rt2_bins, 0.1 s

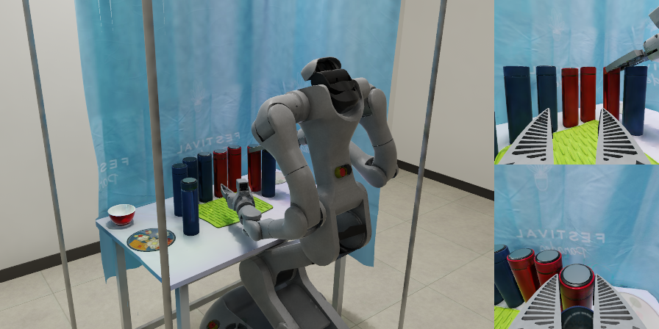R 563 -221 214, 91 16 -38, 17 -99 0, 61. L 448 7 124, 89 -46 0, -46 -89 -1, 86. Camera -1006 1162 897, 72 -61 -34, -65 -76 0

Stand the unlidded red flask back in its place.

0 128 128 131 128 128 128 213 128 128 128 128 128 128 71
